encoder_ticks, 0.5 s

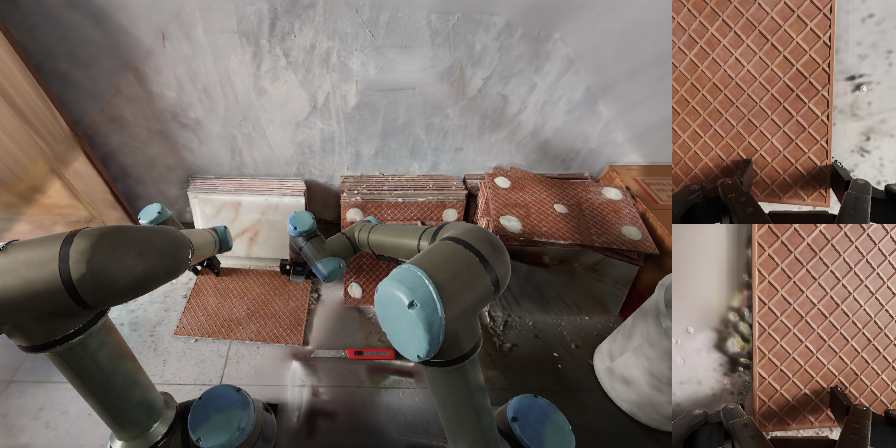R joints 128 -56 95 -137 -87 42, 439 217 20, 6 12 -99, 4 99 13, 70. L joints 107 -72 118 -137 -99 21, 456 545 24, 5 -13 -99, 6 99 -13, 70. Camera -128 58 930, 67 4 -74, 4 -100 -3
3501,1407,3134,495,1057,2520,70,3263,1231,3393,485,926,2283,70

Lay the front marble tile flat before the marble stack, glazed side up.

3484,1423,3090,505,1052,2496,70,3253,1252,3351,488,915,2265,70
